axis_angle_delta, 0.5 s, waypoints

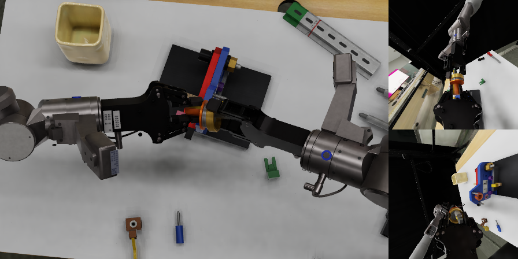R 350 -24 235, 29 89 -35, -23 -30 -93, 46. L 358 13 222, 20 -97 -15, -80 -8 -60, 18. Camera 149 -7 1087, 20 2 -98, 10 -99 0

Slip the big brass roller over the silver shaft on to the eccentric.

right position: 0.1 0.8 -0.2; rotation: 0.94 -0.16 0.31 0.1; gripper: 0.0
left position: 0.0 0.0 0.0; rotation: 0.27 0.36 0.89 0.1; gripper: 0.0
